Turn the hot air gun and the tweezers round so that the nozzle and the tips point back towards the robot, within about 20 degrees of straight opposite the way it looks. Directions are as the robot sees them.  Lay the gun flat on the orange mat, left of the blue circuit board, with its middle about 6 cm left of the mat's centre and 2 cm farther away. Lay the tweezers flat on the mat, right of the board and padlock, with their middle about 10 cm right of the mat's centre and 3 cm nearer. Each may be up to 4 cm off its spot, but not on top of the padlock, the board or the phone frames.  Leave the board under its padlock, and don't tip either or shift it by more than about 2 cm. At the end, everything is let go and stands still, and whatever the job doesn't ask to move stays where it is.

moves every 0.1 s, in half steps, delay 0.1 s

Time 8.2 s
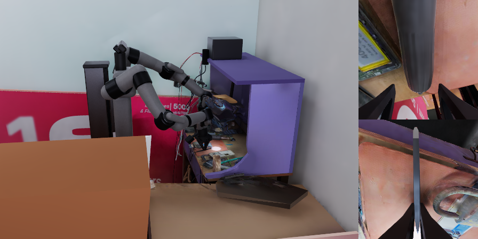C520 R543701679512599506455500589007e490630616 L537696725484599505476501403050e488595726

R500500500500500500494 L520520485496492497494
L509514481496496499494
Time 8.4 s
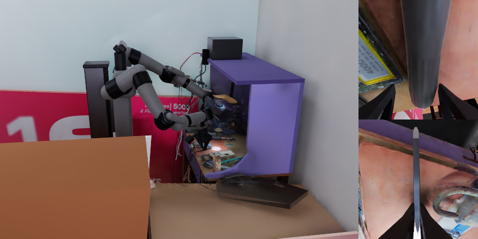C520 R543701679512599506455500589006e490630616 L540698725485599504480501402049e489598721

Re505488497 L504508488498498500460
Re505488497 L501504494500498500460
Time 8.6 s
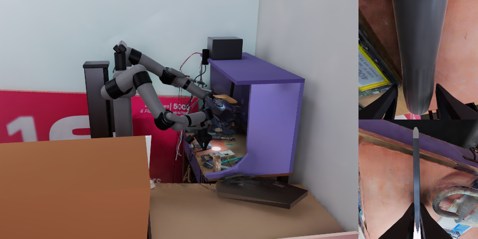C520 R543701680512599506455500589006e490630616 L541699723485599503481500402039e489600719

L498502498500500502467
R503500496 L497502495500500502467
